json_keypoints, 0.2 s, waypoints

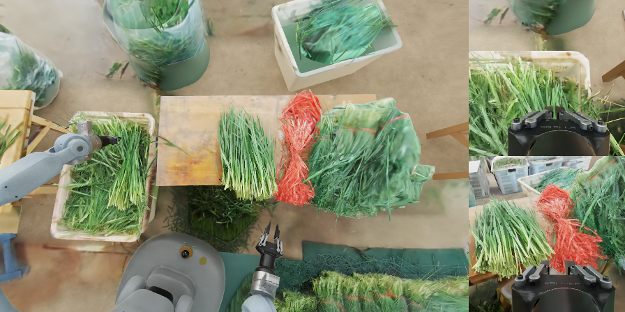R 472 -321 658, 79 0 -61, -1 -100 0, 26. L 581 468 500, 32 10 -94, 29 -96 0, 6. Camera 544 -134 1495, 15 5 -99, 35 -94 0
{"right": {"points": [377.1, -320.7, 732.1, 472.1, -298.1, 658.5, 471.7, -344.5, 658.5]}, "left": {"points": [542.1, 456.2, 612.9, 584.7, 455.5, 500.0, 577.2, 480.3, 499.9]}}

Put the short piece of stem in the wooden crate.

{"right": {"points": [377.2, -320.8, 732.2, 472.1, -298.2, 658.5, 471.7, -344.4, 658.5]}, "left": {"points": [547.4, 474.3, 584.5, 589.6, 478.9, 471.8, 583.1, 497.9, 472.0]}}
